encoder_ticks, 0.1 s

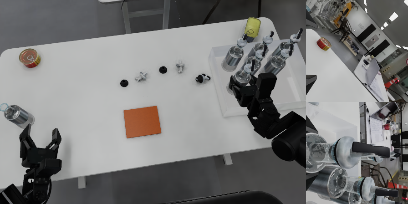R joints -5 -53 38 -94 -58 -2 -26, 517 -343 82, 91 -2 -42, -3 -100 -1, 58. L joints 6 71 -48 -101 17 -13 49, 420 358 129, 99 -5 -9, -10 -75 -66, 75. Camera 161 39 879, 37 -6 -93, -15 -99 0
1996,1447,2482,980,1384,2022,1756,58,2115,2853,1496,899,2239,1900,2603,75

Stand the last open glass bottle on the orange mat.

1996,1447,2482,980,1384,2022,1756,17,2143,2897,1514,899,2431,1803,2524,76
